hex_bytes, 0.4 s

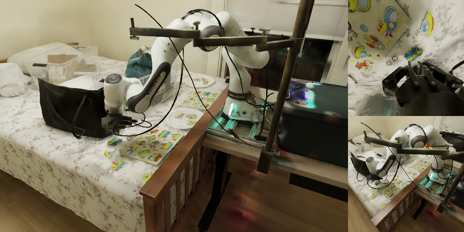R -308 659 996, -16 95 26, -96 -9 -25, 28. Camera 718, 0 49 87, 100 0 0

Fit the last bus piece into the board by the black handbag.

8027FC80A7FA802801AEC
